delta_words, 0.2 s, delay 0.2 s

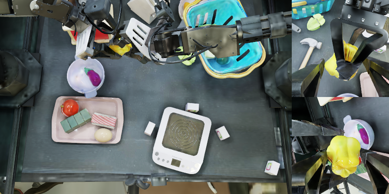R -64 647 303, -72 65 25, 61 76 -22, 47. L -66 639 305, 77 62 -14, -6 -15 -99, 60. Camera 848, 1 97 25, 100 -1 0

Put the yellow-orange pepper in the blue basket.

R right 28 up 1 near 1 ccw 1 tipright 2 close 7 L left 22 up 8 away 3 tipaway 2 cw 2 tipleft 2 open 1
